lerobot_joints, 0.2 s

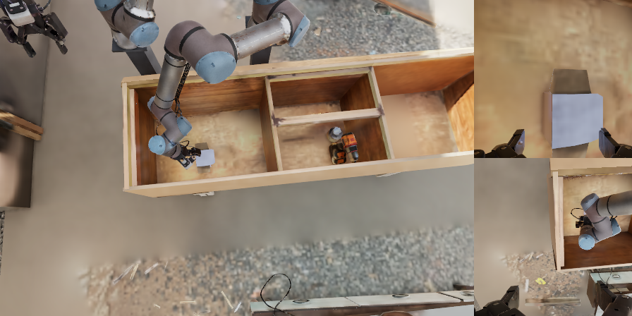R joints 45 -126 112 -94 -69 -42, 375 -363 816, 47 4 -88, -3 100 3, 88. L joints 38 -21 80 -131 -80 -58, 523 -71 121, -3 33 -94, -9 94 34, 88. Camera 855 157 1488, -22 1 -97, 4 100 0
{"right_j1.pos": 45.0, "right_j2.pos": -126.2, "right_j3.pos": 111.5, "right_j4.pos": -93.7, "right_j5.pos": -69.2, "right_j6.pos": -42.1, "right_grip.pos": 100, "left_j1.pos": 37.7, "left_j2.pos": -21.4, "left_j3.pos": 79.6, "left_j4.pos": -130.9, "left_j5.pos": -79.8, "left_j6.pos": -58.5, "left_grip.pos": 100}

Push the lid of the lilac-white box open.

{"done": true}
